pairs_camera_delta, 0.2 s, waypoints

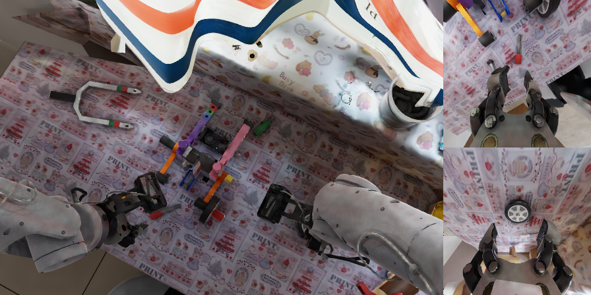R 193 154 969, 0 23 97, 43 -88 21, 87. L -167 141 970, 37 3 93, 42 89 -19, 29. Camera 1030, 0 -23 -97

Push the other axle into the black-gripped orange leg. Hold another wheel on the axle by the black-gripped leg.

R: rotation rx=-0.2 ry=-0.3 rz=+0.1 grip=+1 | L: position x=+2 y=+0 z=-1 rotation rx=-0.2 ry=+0.2 rz=+0.1 grip=-1
